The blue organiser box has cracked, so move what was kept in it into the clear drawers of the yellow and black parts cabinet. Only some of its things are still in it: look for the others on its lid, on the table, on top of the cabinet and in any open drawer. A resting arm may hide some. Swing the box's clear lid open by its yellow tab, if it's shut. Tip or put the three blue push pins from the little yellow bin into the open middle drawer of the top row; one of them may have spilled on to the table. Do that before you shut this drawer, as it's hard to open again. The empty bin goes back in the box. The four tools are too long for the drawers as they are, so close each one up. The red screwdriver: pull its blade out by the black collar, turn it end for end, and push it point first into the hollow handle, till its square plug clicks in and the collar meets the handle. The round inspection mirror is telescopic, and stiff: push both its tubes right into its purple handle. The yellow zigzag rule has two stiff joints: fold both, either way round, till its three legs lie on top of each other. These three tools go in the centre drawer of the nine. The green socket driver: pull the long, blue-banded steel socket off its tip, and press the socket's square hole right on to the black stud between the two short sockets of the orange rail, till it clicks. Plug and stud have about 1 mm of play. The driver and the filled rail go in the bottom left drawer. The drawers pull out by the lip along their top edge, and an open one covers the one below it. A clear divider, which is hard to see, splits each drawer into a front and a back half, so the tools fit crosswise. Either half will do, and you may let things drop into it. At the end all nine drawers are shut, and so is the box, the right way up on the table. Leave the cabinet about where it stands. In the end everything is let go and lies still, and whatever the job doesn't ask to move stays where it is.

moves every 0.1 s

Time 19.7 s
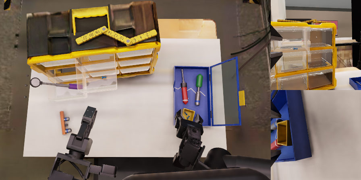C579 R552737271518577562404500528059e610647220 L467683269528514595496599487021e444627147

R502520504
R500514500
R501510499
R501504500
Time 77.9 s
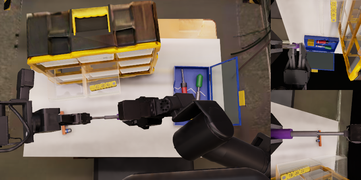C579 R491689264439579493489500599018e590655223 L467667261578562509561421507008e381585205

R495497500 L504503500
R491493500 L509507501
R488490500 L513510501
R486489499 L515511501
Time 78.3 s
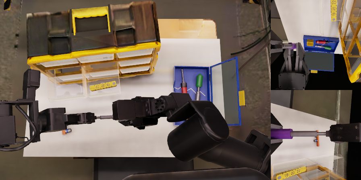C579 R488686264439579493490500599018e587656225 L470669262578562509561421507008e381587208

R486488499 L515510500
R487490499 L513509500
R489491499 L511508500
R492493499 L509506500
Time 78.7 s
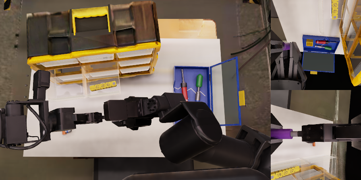C579 R484683263439579493490500599018e583656228 L475673262578562509561421507008e381590212

R494495500 L507504500
R496497500 L504502500
R497497500 L503501499
R497497500 L503501499
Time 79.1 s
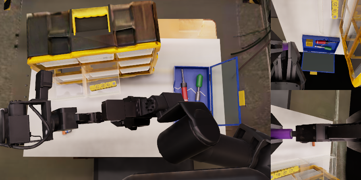C579 R483682263440580493490501599018e582656229 L475674263578562509561421507008e381591213

R497497500 L503501499
R496496499 L503500499
R496496499 L503500499
R496496500 L503500499
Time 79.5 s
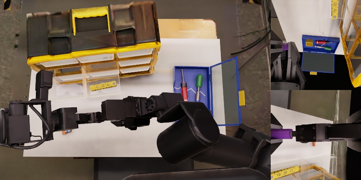C579 R483683263440580493490501600018e582656230 L476674263578562509562421507008e381591213

R496496500 L503500499
R496496499 L503500499
R497496499 L503500499
R497496499 L503500499500500500517
R496496499 L503500499500500500517
R497496499 L503500499500500499514
R498498500 L502499499500500499505
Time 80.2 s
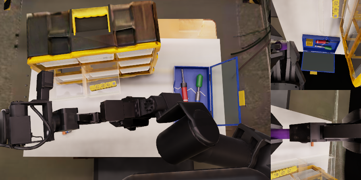C579 R482681263439579493489500599018e581656230 L476674262578562509561421507023e381591213

hold
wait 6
R499503509501500497490 L494496500
R497506519502500493490 L488491499
R495512538505500485490 L476483500501498499500
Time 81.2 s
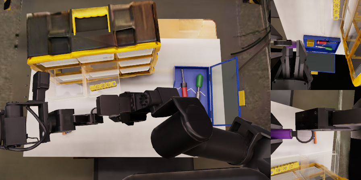C579 R481684268445583495489499599018e578654236 L473672261578562509561421507024e381589209

R492516553507499480490 L468478500501497499500
R493516556508500480490 L468495501504487496500
R494512548507500483490 L470515505508476494500
R497508531505499488490 L473530496506471492500
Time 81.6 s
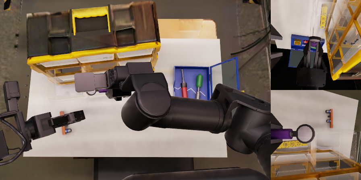C579 R478689287467594503488493599018e565645254 L460671264577554534553416513024e381582199

R499505520503499493490 L475534495506469491500
R499503508501500497490 L478537495506468491500
R500501503 L482537496506469491500
L487537497505470492500
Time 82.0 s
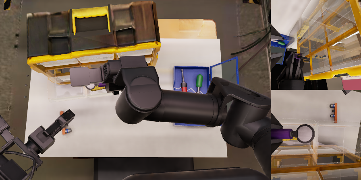C579 R478690291471596504487492599018e562643257 L450684266557538573533408522024e382592204

L490536500505470492500
L497534503506470492500
Re498504495 L500532506507471493500
Re498504494 L501530510508470493500e533569501
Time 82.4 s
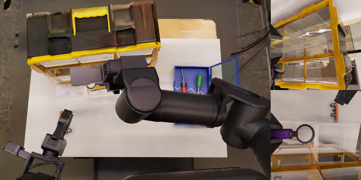C579 R478690291471596505487491599018e562643257 L446696269525525594514403522024e389617219

R499502498 L499529512508469493500e534565468
L495526509507472494500e531553456
L491523506505474495500e532544456
L492516502503482497500
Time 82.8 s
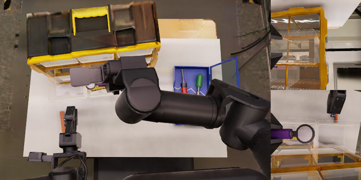C579 R478690291471596504488492599018e562644256 L446705272493515599500401515024e401636209

L494509501502490499500
L497504501501496500500
Le503502493
Le501501494
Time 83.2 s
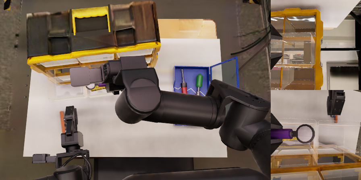C579 R478690291471596504488492599018e562644256 L445706273488514598498401514024e404639205

hold
hold
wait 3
R500504500
R500507501
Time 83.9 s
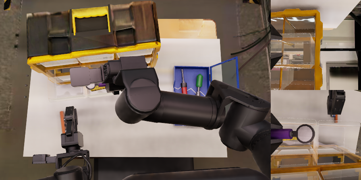C579 R478691291471596504487492599018e562644255 L445707273487514598498401514024e404640205

R500516503
R500522506501500499490
R501523504
R500519503
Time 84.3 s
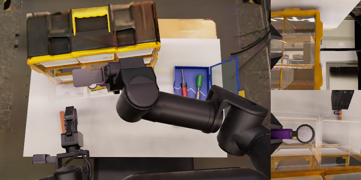C579 R477699293472596505487491599018e561646253 L445707273487514598498401514024e404640205

R500513502
R500508502
R500504501
hold
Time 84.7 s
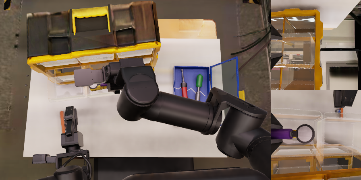C579 R477702294472596505487491599018e561647251 L445707273487514598498401514024e404640205

hold
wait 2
R500500500500500500514
R500500500500500500511
R500500500500500500509
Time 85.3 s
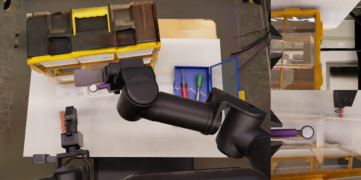C579 R477702294472596505487491599026e561647251 L445707273487514598498401514024e404640205

hold
hold
hold
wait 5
R500492498 L500500504
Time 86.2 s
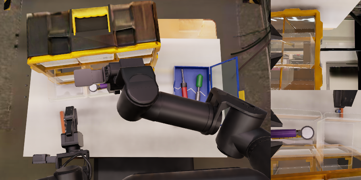C579 R477702293472596505487491599027e561647252 L445707273487514598498401514024e404640205

R501485496 L499500507
R503473494500496501500 L498500515
R507466491499493502500 L497500521e503502495
R516471489497482505500 L496499528e504503494
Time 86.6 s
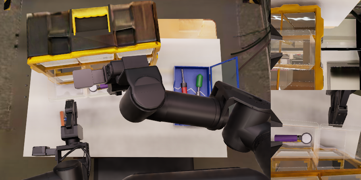C579 R479691289469595499478493597027e566644255 L444707280488514598498401514024e404640205

R523482487496472507500 L494501527
R532488489495469507500 L494500532
R531488488494467507500e547483509 L495498538
R532489490495469507500e540480511 L496497538e507506504
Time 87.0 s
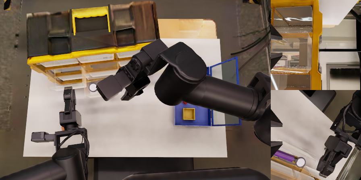C579 R489686282464590474436497577027e584640258 L442707292488515598498401515024e405641208

R532490492496470507500 L496497536e508507501
R531494492495476505500 L494500526
R530497494495482504500 L495499522
R528501494496489503500 L498498516
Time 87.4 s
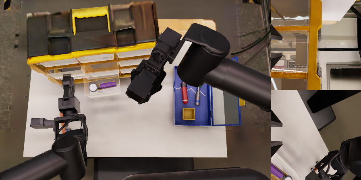C579 R501683278468585457415495552027e594635260 L441707302488515598498401514024e407643210

R527505495496495502500e520490499 L499498511
R525509495495503500500e523491495 L499499506e503503496
R526512499496509498500 L499499503e503503494
R523515499497517496500
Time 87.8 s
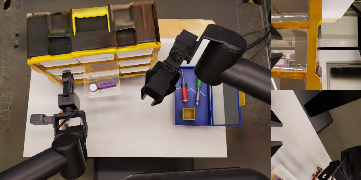C579 R511686277465582455419498559027e603633256 L440707304488514598498401514024e408644209

R522517499497523495500
R521520499497528494500
R521522501497533493500
R521523501497534493500
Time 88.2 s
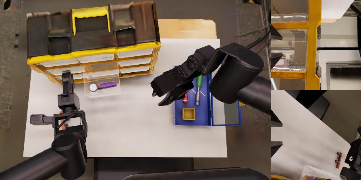C579 R519695279456584470452506587027e611635246 L440707304487514598498401514024e408644209

R520523500497534493500
R520523500496534493500
R519523499496535494500
R520523500497535493500
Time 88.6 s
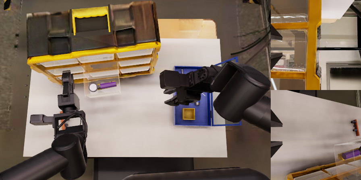C579 R528705281455589491502512599027e613640235 L440707304487514598498401514024e408644209

R518522499496534493500
R516522500496535494500
R517523501497536494500
R517523499496535495500
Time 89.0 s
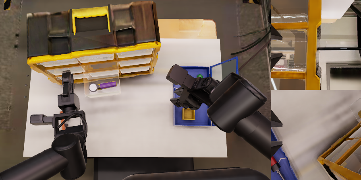C579 R536714283464593509552512585027e603650221 L440707304487514598498401514024e408644209

R517523499496535495500
R519524500496536494500
R518524499496536494500
R517524498496536494500
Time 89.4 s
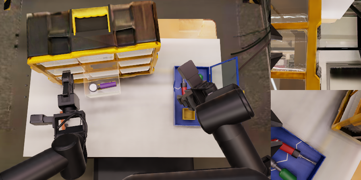C579 R545722287482596522587505550027e581658208 L440707304487514598498401514024e408644209

R515527495497536495500e432504478
R504518492495522499500
R515510500497518496500
R512510502497520496500
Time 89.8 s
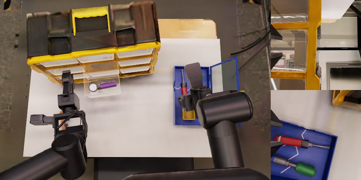C579 R547729285492597523598503521027e567659203 L440707304487514598498401514024e408644209

R513509501496518496500
R512506503497515497500
R509503502499509498500
R505502501
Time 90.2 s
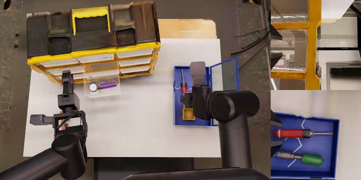C579 R551731286499598521600500505027e569659205 L440707304487514598498401514024e408644209

hold
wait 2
L500500501
L500500502
L500499503
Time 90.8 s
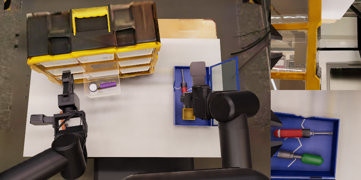C579 R551731286499598521600500505027e569659205 L440707304487514598498401514024e408644209

L500499503
L500499503
L500499504
L500499504
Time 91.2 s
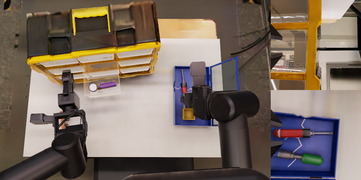C579 R551731286499598521600500505027e569659205 L440707305487514598498401514024e408644210

L500500500
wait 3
R499505501500499500508
R498509503500499500508
R499517505500500500506
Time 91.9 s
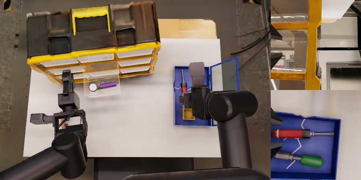C579 R550734286499598521600500506034e570659206 L440707305487514598498401514024e408644210

R498523507e517500512
R499523503e520499511
R503520501
R500513500
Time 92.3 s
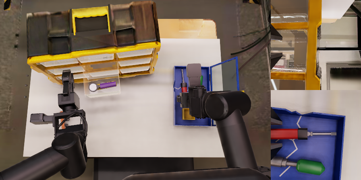C579 R550743287499598521600500505035e575659209 L440707305487514598498401514024e408644210

R500507500
R500503501e510499505
Re510499505
R502500502
